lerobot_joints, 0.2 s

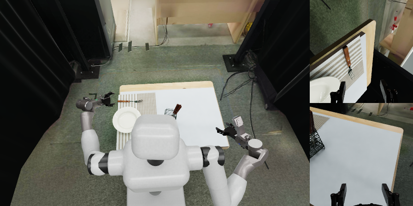R joints -42 16 61 -117 9 24 73, 253 -446 190, 74 31 -59, 38 -93 -2, 70. L joints -20 22 -8 -78 -139 30 69, 547 277 124, 57 -52 -63, 72 -5 69, 70. Camera -181 12 1289, 50 -3 -87, -6 -100 0
{"right_j1.pos": -41.7, "right_j2.pos": 16.3, "right_j3.pos": 61.4, "right_j4.pos": -117.3, "right_j5.pos": 9.2, "right_j6.pos": 23.9, "right_j7.pos": 72.6, "right_grip.pos": 100, "left_j1.pos": -19.5, "left_j2.pos": 22.3, "left_j3.pos": -8.1, "left_j4.pos": -77.7, "left_j5.pos": -139.0, "left_j6.pos": 30.5, "left_j7.pos": 68.6, "left_grip.pos": 99}

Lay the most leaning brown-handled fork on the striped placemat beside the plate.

{"done": true}
